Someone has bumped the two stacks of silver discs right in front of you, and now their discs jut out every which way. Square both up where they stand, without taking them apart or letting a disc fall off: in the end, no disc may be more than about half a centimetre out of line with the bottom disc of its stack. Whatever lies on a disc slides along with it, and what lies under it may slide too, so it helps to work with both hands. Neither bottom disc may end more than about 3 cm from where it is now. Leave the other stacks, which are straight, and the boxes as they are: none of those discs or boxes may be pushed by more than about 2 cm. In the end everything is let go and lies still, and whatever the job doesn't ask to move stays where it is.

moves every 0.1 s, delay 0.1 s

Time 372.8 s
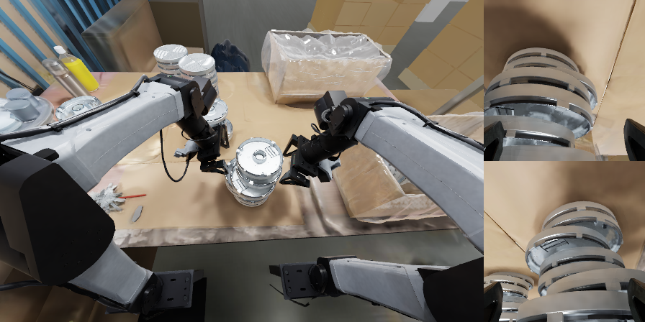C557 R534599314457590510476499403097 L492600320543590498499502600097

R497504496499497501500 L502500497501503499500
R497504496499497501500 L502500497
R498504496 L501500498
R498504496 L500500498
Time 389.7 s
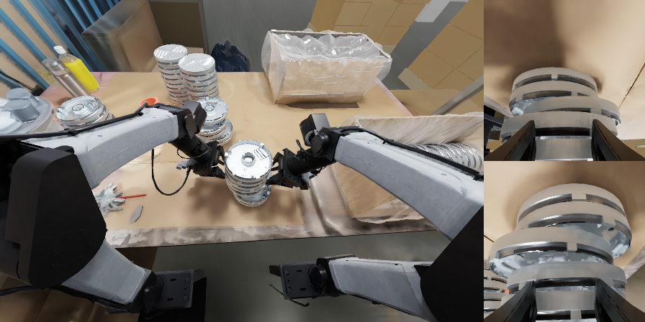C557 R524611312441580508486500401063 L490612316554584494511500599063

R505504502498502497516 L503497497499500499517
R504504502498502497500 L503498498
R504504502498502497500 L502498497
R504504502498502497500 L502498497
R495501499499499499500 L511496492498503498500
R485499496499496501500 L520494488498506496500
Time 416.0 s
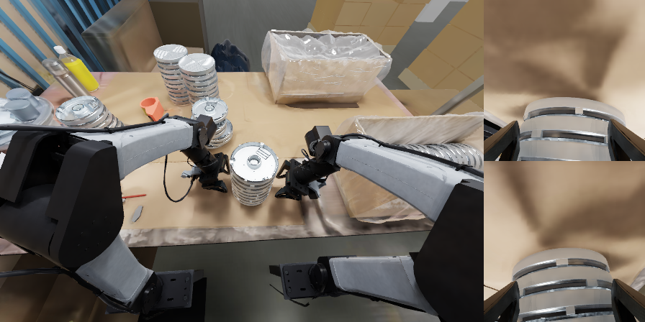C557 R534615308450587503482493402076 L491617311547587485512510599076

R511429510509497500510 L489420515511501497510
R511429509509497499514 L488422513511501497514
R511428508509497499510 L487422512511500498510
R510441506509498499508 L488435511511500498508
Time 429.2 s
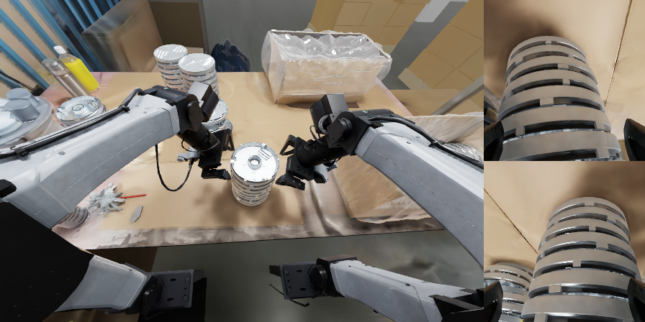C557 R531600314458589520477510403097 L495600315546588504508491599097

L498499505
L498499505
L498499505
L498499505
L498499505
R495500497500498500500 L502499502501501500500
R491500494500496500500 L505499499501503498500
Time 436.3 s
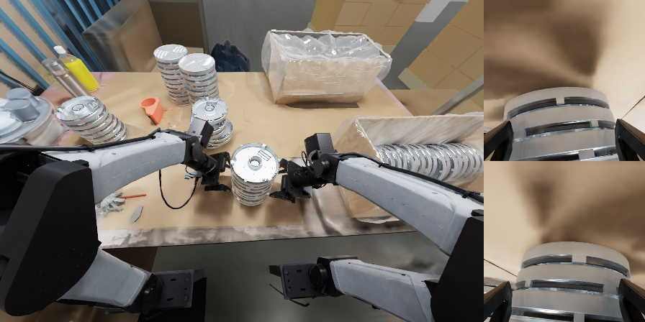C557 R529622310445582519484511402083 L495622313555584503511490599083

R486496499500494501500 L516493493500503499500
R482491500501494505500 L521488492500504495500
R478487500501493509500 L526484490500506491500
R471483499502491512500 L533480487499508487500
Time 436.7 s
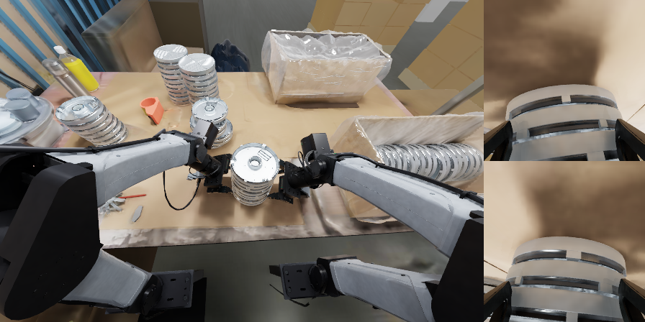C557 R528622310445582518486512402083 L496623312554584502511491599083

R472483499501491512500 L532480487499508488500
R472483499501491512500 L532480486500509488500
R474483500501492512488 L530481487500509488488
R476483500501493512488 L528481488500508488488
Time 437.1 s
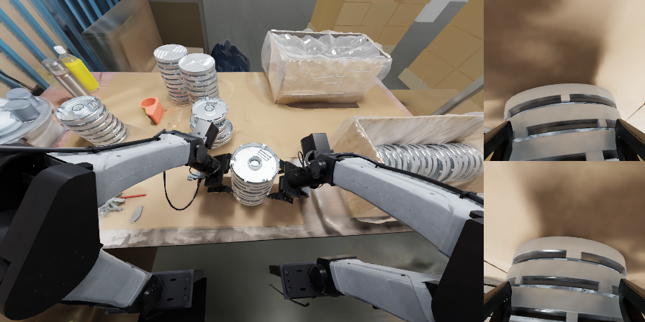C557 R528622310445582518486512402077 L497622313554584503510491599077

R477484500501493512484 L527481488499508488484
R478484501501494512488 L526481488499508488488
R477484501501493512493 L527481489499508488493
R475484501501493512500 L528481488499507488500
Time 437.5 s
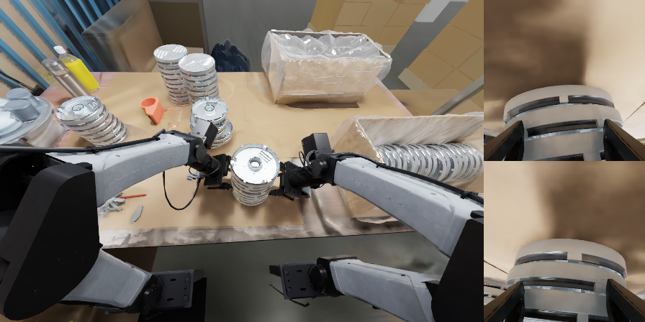C557 R528622310446582518485511402063 L496622313554584503510490599064

R485490502501495507500 L517487493500504493500
R494496503500498502500 L506493498500501498500
R504498505500501500500 L497495503501499500500
R513500508500505498500 L488497508501496502500
R514482506498503498515 L486479506500497503514
R515465503496502497516 L484462505498499504515
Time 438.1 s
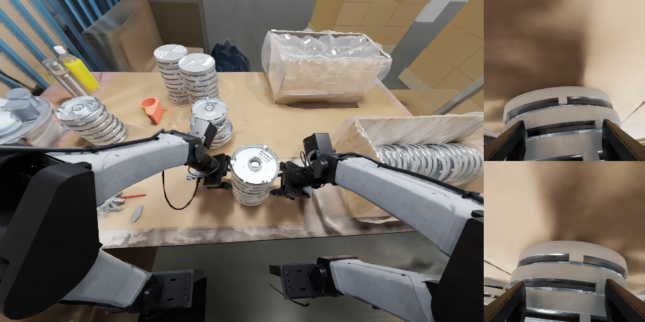C557 R531622309446583517482509402069 L494622312553585501508494599069

R512449506498499497514 L489445508501502503514
R511442510502498497507 L492435515506503501507
R511443508502497497510 L491434513506504501510
R512445506500497496507 L491434511505504501507
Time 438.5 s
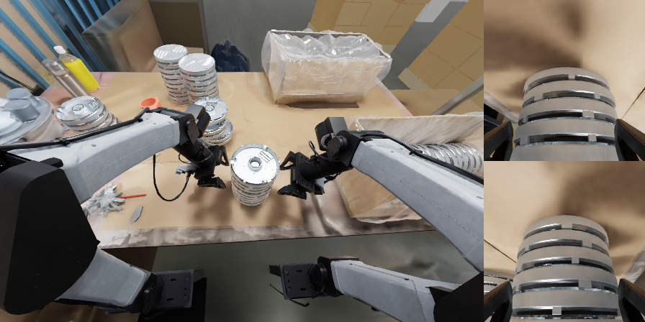C557 R534605308447584510483501401086 L490608312550586492509503600086

R512445506500497496510 L491434511506504501510
R512446506500497496507 L491438510505504501507
R511462507500498496506 L493455509504504501506
R509475508500498496500 L495470508503503501500
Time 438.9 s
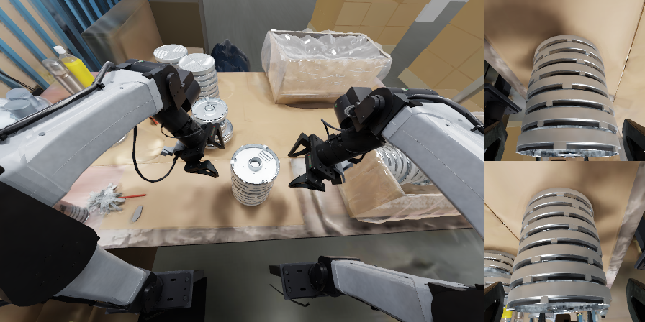C557 R536587307448585508485500401096 L487588313549587492512502599096

R507489506499499496500 L497484505502503501500
R506496505499499497500 L498490504503502501500
R505499503499500497500 L498493502503501501500
R505500502499500497500 L498494500
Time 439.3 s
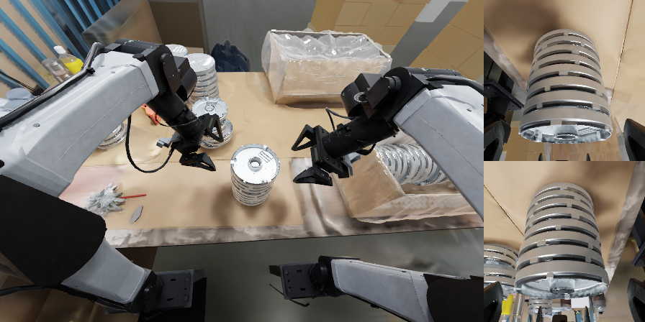C557 R537584308448585507487500401097 L486585314549587491514502599097

R504499502499500497500 L498494500
R504499502499500497500 L498494500
R504499502499500497500 L498494499
R504499502 L498494499
R504499502 L498494500
R503500503 L498494500
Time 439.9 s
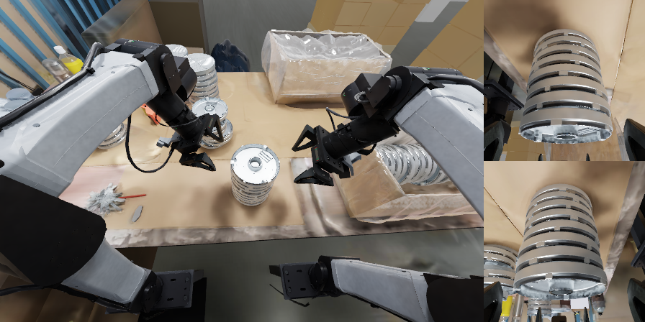C557 R538584308450586506487500401097 L486585314549587491514502599097

R502501503 L498494500
R501501501 L498494500
L498494500
L498494500
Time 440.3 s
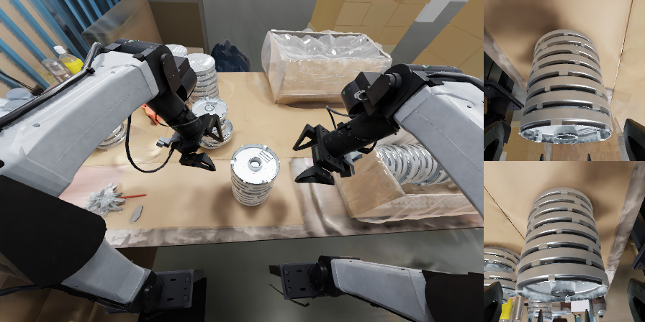C557 R538584308451587506487500401097 L486585314549587491514503599097

L499494500
L499495500
L499496500
L500496499
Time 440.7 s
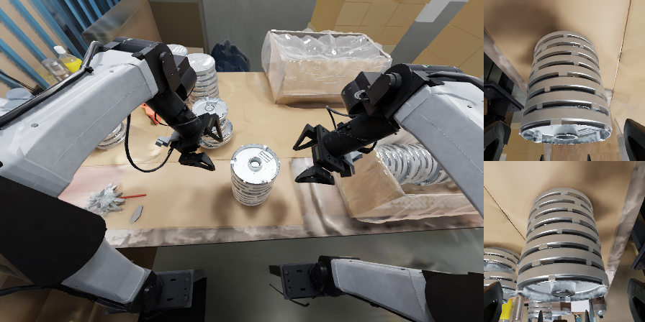C557 R538584308451587506487500401097 L486585314548587491515502599097

L500496499
L500496499
L500496499
L500496499
L500496499
L500496499
L500498500
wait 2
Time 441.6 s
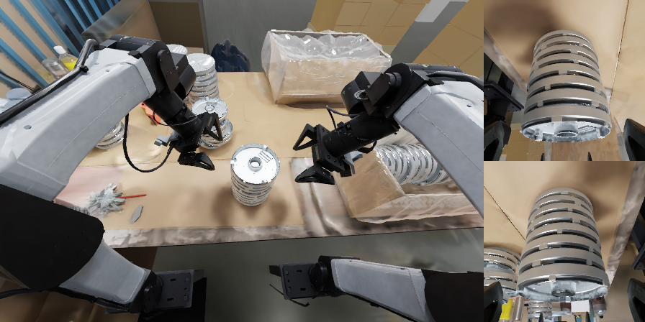C557 R538584308451587506487500401097 L486584314548587492515501599097

hold
R500501507504495501500 L498499505504502498500
R500502514509490502500 L495498509509504495500
R498503525517481503500 L491498517518509492500
R495502534524474505500 L490499521524513489500
R491500538529469506500 L490502520526517490500
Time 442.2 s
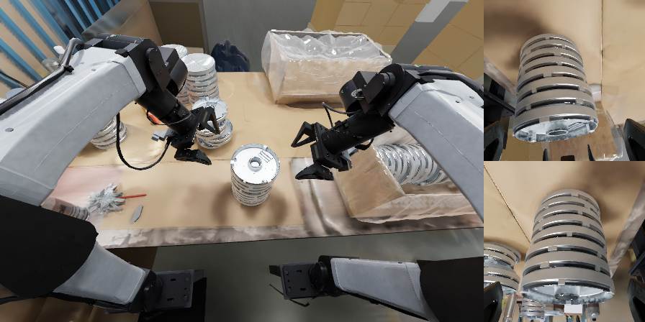C557 R538586314449586509501511401097 L482583321553585506519481596097

R488498537531467506500 L491504519527519491500
R485497536532466506500 L491503518529520493500
R482496535533466506500 L491501516530520494500
R478497533533466506500 L490500514530520496500
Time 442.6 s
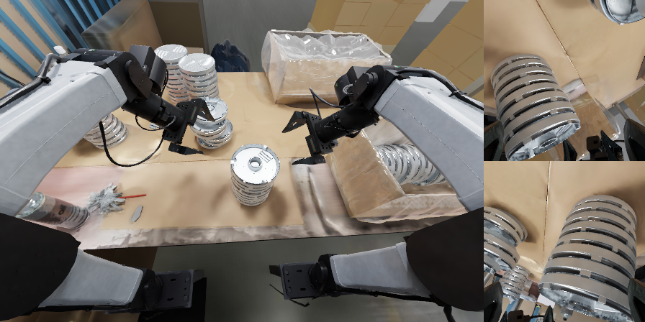C557 R536587327442580517530540413097 L477583330560576525531450581097

R476497531533465507500 L490499513531520497500
R472497529534465508500 L490499512532520499500
R469497529534465509500 L490499511532519500500
R468497526535466510500 L491499509532519502500
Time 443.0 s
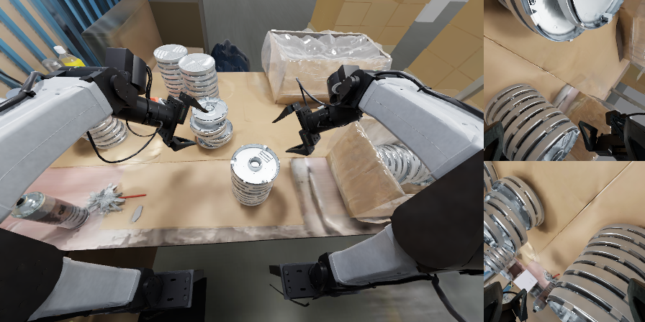C557 R530589338433571521551565443097 L471581337565565540542426552097

R467496526536467511500 L491499508532518503500
R468496524536468511500 L491500508532518504500
R467495523537468512500 L491501507532517505500
R469494522538470511500 L491503507532517507500
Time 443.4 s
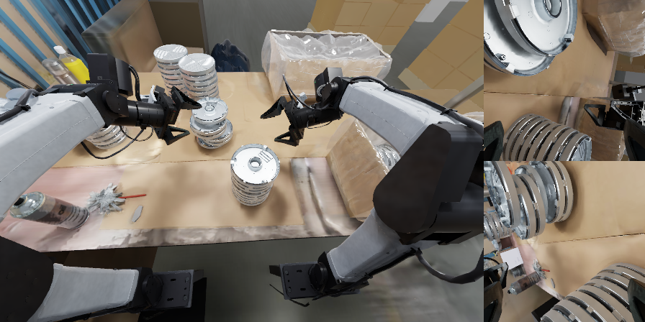C557 R522591348421558521556582486097 L465580343568552553552416516097

R470493521539471511500 L492504506532516508500
R471491520540473511500 L492505506532516509500
R472491519541474511500 L492508505531516510500
R473491517541475510500 L493512505531515512500
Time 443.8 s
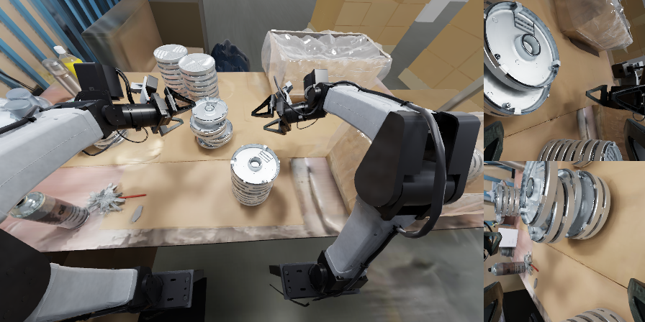C557 R515591358412544520548581532097 L460578349569538561561424478097

R475491515541476509500 L493517506530515512500
R476492514542478508500 L493525506528514513500
R476492513543478508500 L493531506526514514500
R477493510542479508500 L494535505526513515500
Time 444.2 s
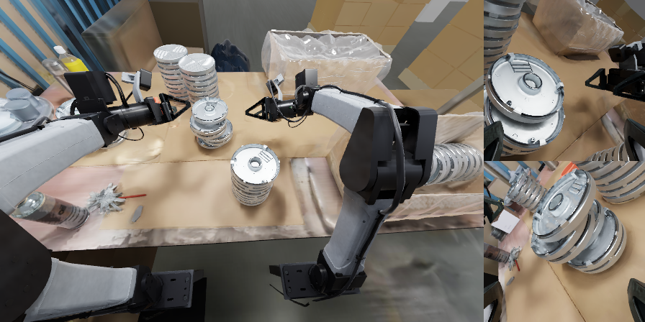C557 R509591365407532517534561572097 L455578353571525566567449447097

R478495509542480508500 L494535504527513515500
R479496506539482507500 L495538501524512514500
R480498504535483506500 L496541499520511513500
R482500501530485505500 L499542496515509510500
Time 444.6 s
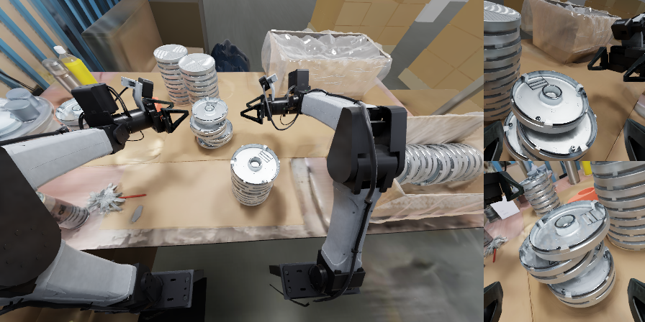C557 R503591371403522513519528594097 L452583357573517566568481429097

R484501499526487505500 L501542495512508508500
R487504497520489505500 L502540493506507505500
R489505496514490504500 L503539492502506503500
R492504495508492504500 L503531492499505501500
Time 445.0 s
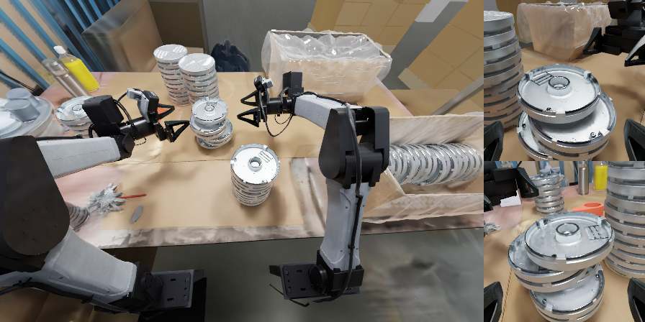C557 R500593372402518509510506599097 L451589357575514565566497425097

R494501495505494503500 L504525493498504500500
R498499496503496503500 L503517495498503499500
R501498497502497503500 L502513498499503499500
R500499497501497503500 L502513498498503499500
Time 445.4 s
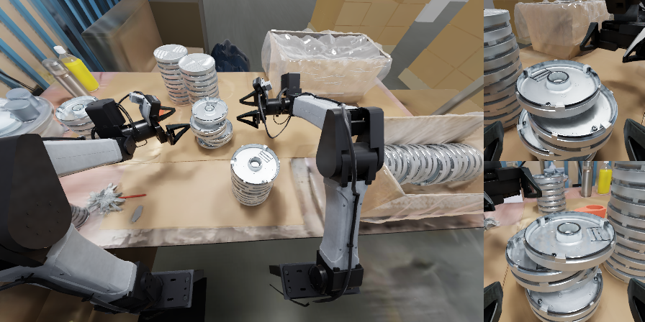C557 R499593372402517507508503600097 L451590357575514565565500424097

R500499497501497503500 L502514498498503498500
R499499496501497503500 L502514498498503498500
R499500496501497503500 L502514498498503498500
R498500495500497503500 L502515497497502498500
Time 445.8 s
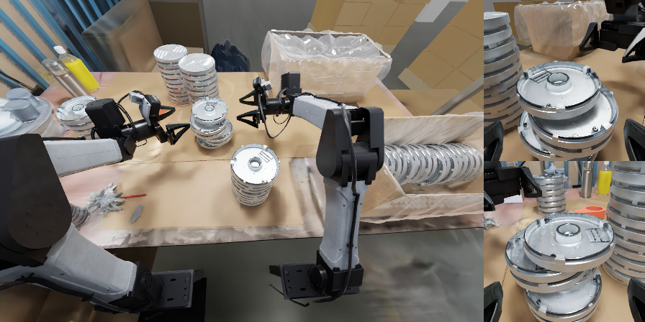C557 R499593373402517508508501600097 L451590357575513565565501424097

R498501495499497502500 L502515497497502498500
R499502494498497502500 L502515497496502498500
R499502494498497502500 L502516497496502498500
R499501495499497502500 L502515497496502498500
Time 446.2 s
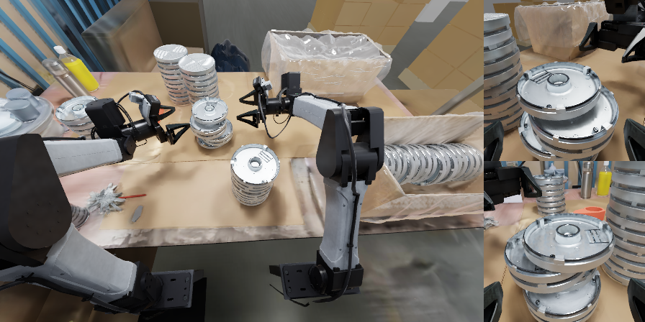C557 R499593372402517508508501600097 L451590357575513565565501424097

R499501495499497502500 L502515497496502498500
R499500496500497503500 L502516497496502498500
R498500496500497503500 L502515497496502498500
R498500495500497503500 L502516497496502498500
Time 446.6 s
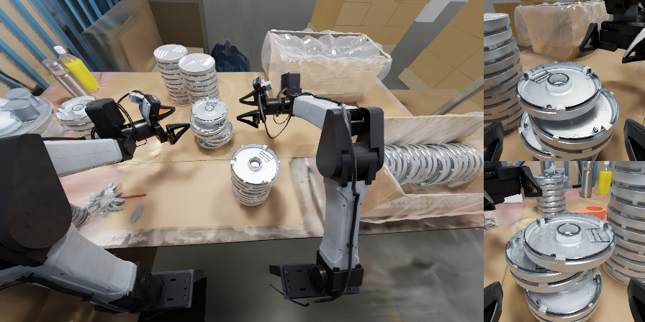C557 R499593373402517508508500600097 L451590357575513565565501424097

R499501495498497502500 L502515497496502498500
R499502494498497502500 L502515497496502498500
R499501495498497502500 L502515497496502498500
R498500496500497503500 L502515497496502498500
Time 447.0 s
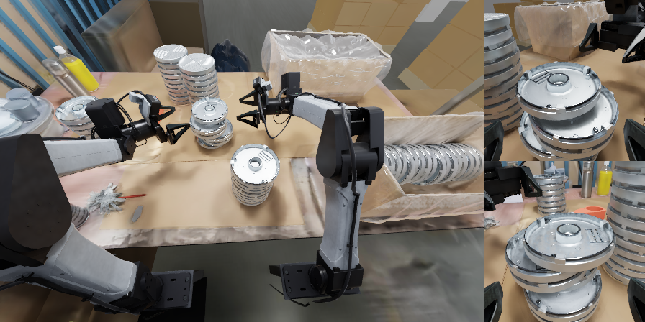C557 R499593372402517507508502600097 L451590357575513565565501424097

R498500496500497503500 L502515497496502498500
R499500495499497503500 L502515497496502498500
R499502494498497502500 L501512497497502498500
R499502495498497502500 L501507497
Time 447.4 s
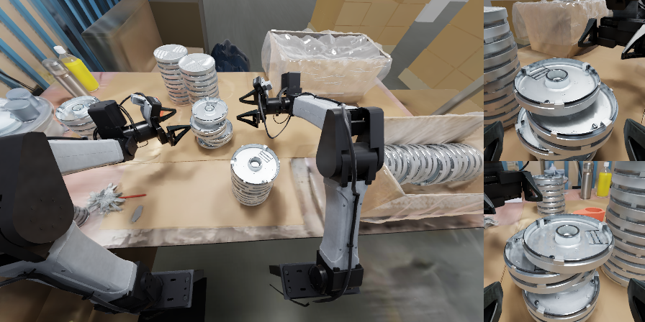C557 R499593373402517508508500600097 L451592357576514563564499423097

R499502495498497502500 L501505497
R499500495499497502500 L501505498
R498500496500497503500 L501505498
R498500496500497503500 L501505498
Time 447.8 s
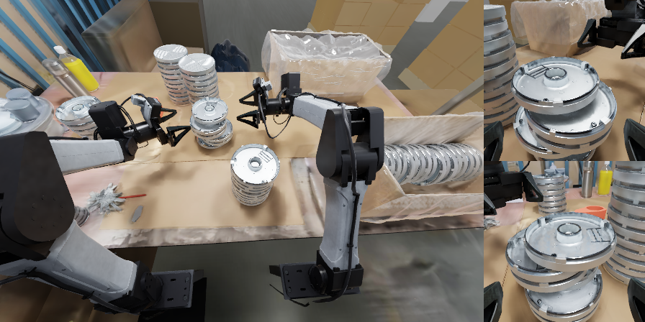C557 R499593372402517507508502600097 L451592357576514563564499423097

R499500496499497503500 L501505498
R499502495498497502500 L501505498
R498502495498497502500 L501504498
R498501495499497502500 L500503499
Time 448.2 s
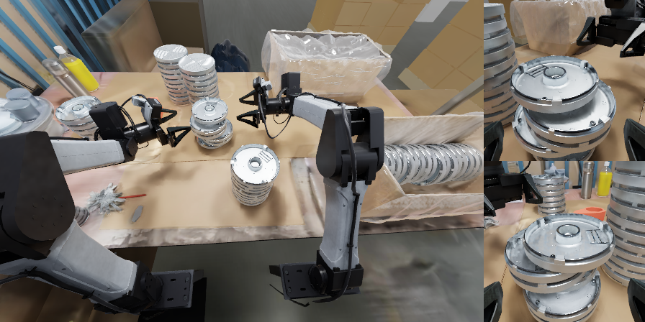C557 R499593372402517507508501600097 L452593356577514563563498423097

R499500496499497503500
R499500496499497503500
R498500496499497502500
R498501496500497502500
R495509499499498504500 L501510504501501497500
R492518501498498505500 L502521508501503495500
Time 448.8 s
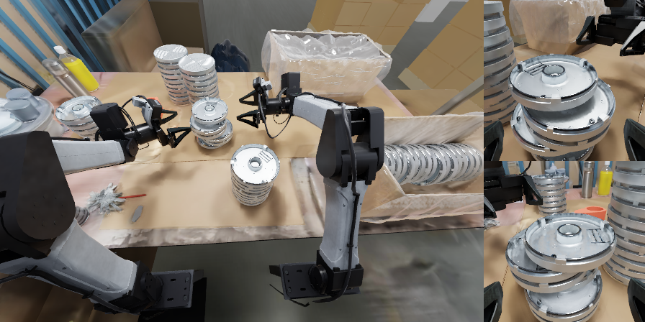C557 R499592374402516508508496600097 L451593357577512563563501422098

R491528498491498506500 L504529506498505492500
R489538494485497505500 L506528503497506491500
R488535490484496505500 L507513499500507492500
R488529489486496506500 L508505496501507492500
